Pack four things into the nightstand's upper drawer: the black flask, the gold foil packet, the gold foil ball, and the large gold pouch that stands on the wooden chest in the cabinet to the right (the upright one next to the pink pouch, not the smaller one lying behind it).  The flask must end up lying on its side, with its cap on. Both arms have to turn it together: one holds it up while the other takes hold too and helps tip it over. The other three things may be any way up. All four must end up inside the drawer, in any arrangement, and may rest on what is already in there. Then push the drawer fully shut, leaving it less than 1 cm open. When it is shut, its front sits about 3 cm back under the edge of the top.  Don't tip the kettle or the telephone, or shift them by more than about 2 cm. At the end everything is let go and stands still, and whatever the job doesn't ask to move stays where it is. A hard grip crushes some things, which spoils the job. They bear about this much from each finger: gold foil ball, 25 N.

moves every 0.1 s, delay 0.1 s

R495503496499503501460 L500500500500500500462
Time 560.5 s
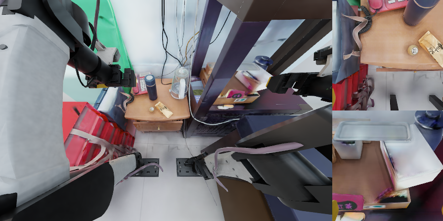C559 R606558320504553585600496498094 L452565322502590544600498500094

R490505492497506501460 L500501500500500500462
R479509481495513503466 L500501500500500500482
R469506472493519502485
R457509464491525503493 L502504501500502500500
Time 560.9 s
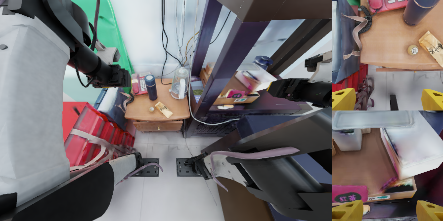C559 R603564316507557582600500491044 L452565322502590544600498500057

R452514461489529504500 L504508502499505500500
R446519464489526505500 L508518505499511501500
R443521468489522505500 L513525507499517501500
R435521479491511504500 L520534507498523501500
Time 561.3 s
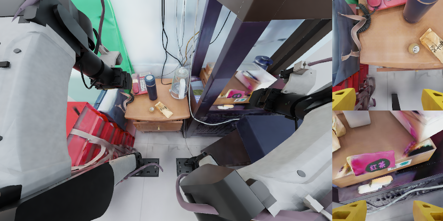C559 R583568305522566572596500471041 L452569323503591542600499495057

R430519487494503502500 L524537508498528501500
R428521495495494501500 L526539508498530502500
R428524499496489501500 L526540508497531501500
R435530502495486500500 L526543509496532501500
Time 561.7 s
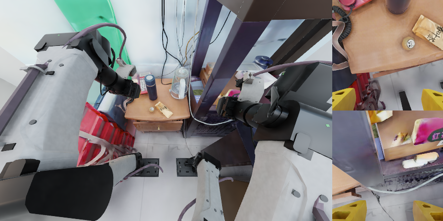C559 R553575303512571569598500483041 L458583326511592536596500470057

R441535503494484500500 L525545509496532501500
R447537505494483499500 L525544509497531501500
R447539506494480499500 L524544507498529500500
R448545507495482501500 L520543506499523500500
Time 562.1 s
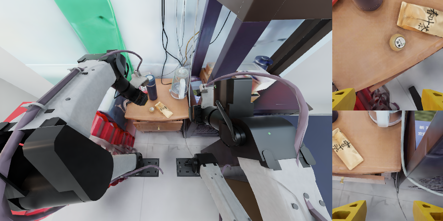C559 R529587304492577563599500513041 L464598329519594527583499444057

R448551506496484502500 L518543504498519499500
R451556501498491506500 L514538502499513499500
R454559499500498509500 L511534501499508498500
R459562497501505513500 L509525500500505498500
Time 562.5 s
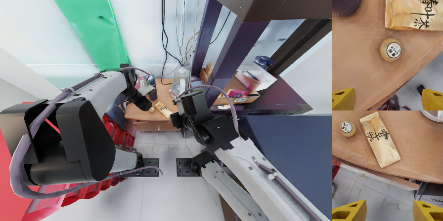C559 R509604307474577559593504535041 L467612331522595522572499431057

R463565496501510514500 L508518500499503498500
R469564496500514513500 L508509499500503498500
R475563496500516510500 L507504500500502498500
R484557498501517507500 L506502500
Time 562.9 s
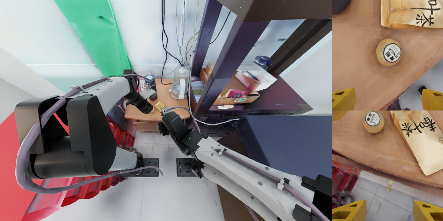C559 R492625307462568563592518535041 L468618330522595521571499429057

R491553499501517504500 L506501501
R496547501503518502500 L506501501
R496544503504517501500 L506501500
R499539503504516499500 L505501500
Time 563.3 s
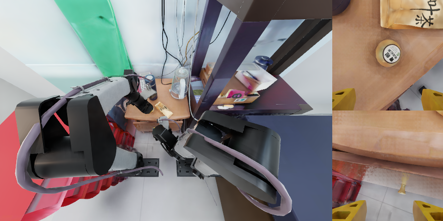C559 R485643306465565568594523526041 L468618331523595521570499429057

R498532505505515500500 L504501500
R494517509506512503500 L502500500
R494509509506510503500
R497501508505508502500
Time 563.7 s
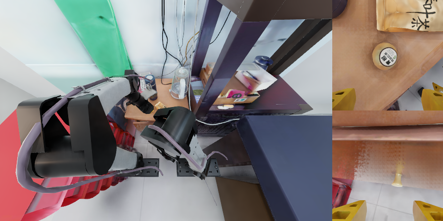C559 R484656305474565572596521517041 L469618331524595521570498428057

R497497507504506502500
R497495506504504503500
R498496505503503502500
R498496504503503501500
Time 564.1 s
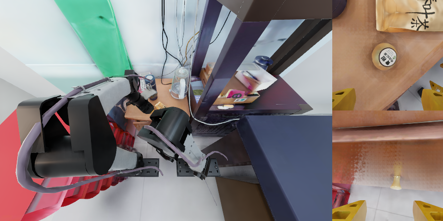C559 R484656306476563574597521514041 L469618331524595521570498428057

R498496504503503501500
R498497503502502501500
R499498502
hold
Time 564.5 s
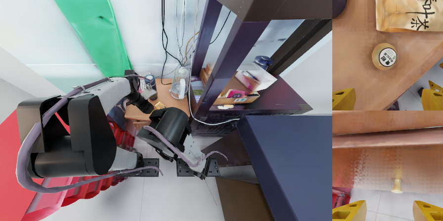C559 R484656307477561575597522512041 L469618331524595521570498428057

hold
hold
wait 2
R499502501501500500495 L500504502500500500495
R499504502501500500495 L501508504500500500495
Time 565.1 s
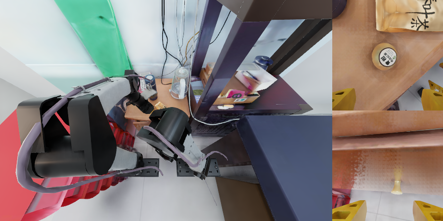C559 R483655307477561576597522512040 L469618331524595521570498428056

R499509505502500499495 L502518508500500500495
R500512507502500498495 L504526510
R502516510503500496495 L505530510
R503516511503500495500 L506530509
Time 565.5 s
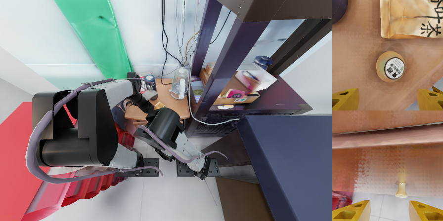C559 R482658308476559577596524512033 L470624334524594522569499427050

R505515512502501495500 L505524507
R506512512502501496500 L505520504
R506507510502501497500 L503514503
R506505507501500496500 L502510502
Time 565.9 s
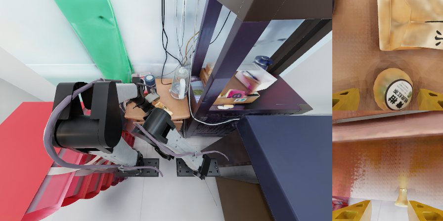C559 R481662311477557579597522512031 L472632336525594521568499427050

R505503505500500497500 L500506501
R505503505 L500503501
R505503505 L499502501
R505503505
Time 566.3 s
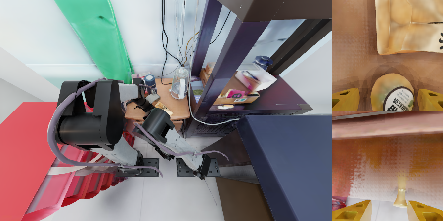C559 R481662311477557579597521513031 L472634336525594521568498427050

R505503504
R504502502
R500501498
R499500497
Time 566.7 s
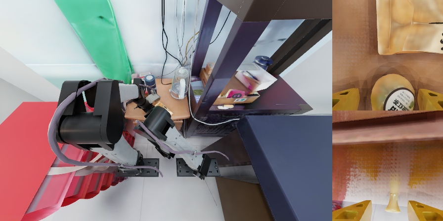C559 R483663313479557579597519512031 L472634336525595521569498427050

R499500498
R499500498
R500500498
hold
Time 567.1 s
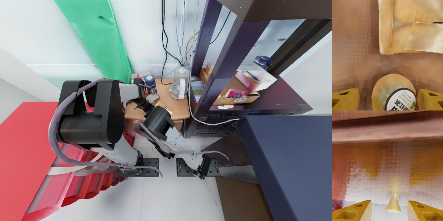C559 R483663313479557579597519512031 L472635336524595521570498428050

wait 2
R499499499500500500495 L500499500500500500495
R499499499500500500495 L500499500500500500495
R500499500500501500495 L500499500500500500495
R500499500500501500495 L500499500500500500495
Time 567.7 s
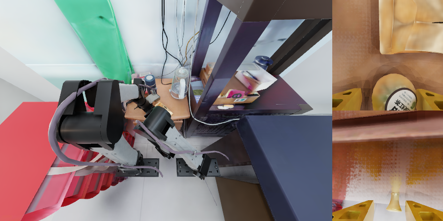C559 R483663313479558579597519512026 L472635336524595521570498428045

R499498500501500501495 L500499500500500500495
R499497501501500501495 L500499500500500500495
R499498501501500501495 L500499500500500500495
R499499500500500501495 L500499500500500500495
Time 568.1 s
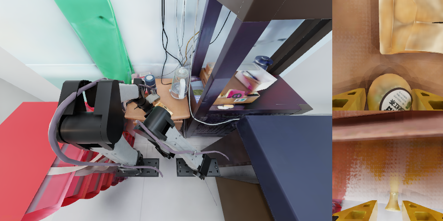C559 R483663313479558579598519512020 L472635336524595521570498428038

R498499500500500501495 L500499501500500500495
R498499500500500501495 L500499501500500500495
R497499500500499501495 L500496501
R497499499500499501495 L500493501
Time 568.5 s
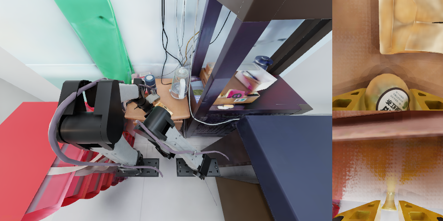C559 R484663313481558579598518511014 L472635336524595521570498428034

R497500499500499501495 L500481501501501501508
R497500499500499501495 L499469503503503501500
R498500497499499501508 L494458506508509506500
R498500495498498502500 L489450510514515510500
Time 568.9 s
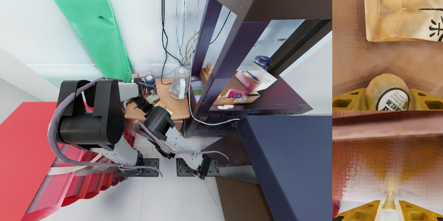C559 R484663313481558579598518511014 L472632333524596514569494428034

R497500489496497503500 L483451508517523515500
R496500482494496504500 L478456505518528519500
R496499476492495505500 L474460502518532522500
R496499471491494506500 L472461500518534523500
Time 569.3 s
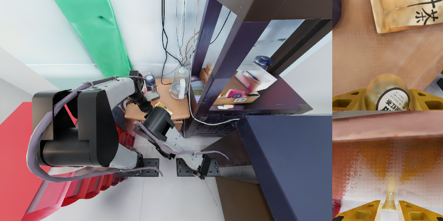C559 R484663311479559578597519512014 L468620333515596522552511415034

R496499473492495505500 L472463498516533524500
R495499476494496505500 L472466496515532524500
R499499486497500503500 L477475495511526520500
R504500491 L482483494508520515500
